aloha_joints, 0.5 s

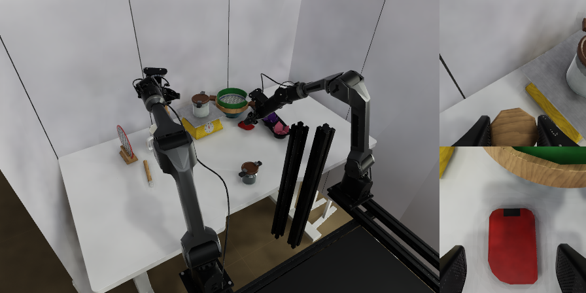R joints 10 109 -67 25 14 -31, 468 -195 56, 60 23 -77, 35 -94 -1, 60. L joints -8 117 -118 -24 50 35, 556 155 226, 62 -43 -65, -57 -82 1, 30. Camera -393 497 848, 64 -40 -66, -53 -85 0
[-0.145, 2.043, -2.057, -0.426, 0.877, 0.603, 0.30, 0.182, 1.897, -1.162, 0.428, 0.237, -0.547, 0.60]

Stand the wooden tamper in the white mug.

[-0.113, 2.069, -2.060, -0.424, 0.835, 0.601, 0.00, 0.182, 1.897, -1.162, 0.428, 0.237, -0.547, 0.61]
